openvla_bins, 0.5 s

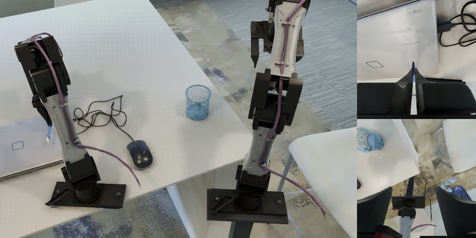R 261 -159 1042, 2 31 95, 100 5 -4, 87. L -420 9 1209, 0 79 61, 99 -7 9, 3. Camera 938, 0 -70 -71

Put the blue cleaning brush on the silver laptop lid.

128 128 128 128 128 128 255 128 129 129 128 128 128 0
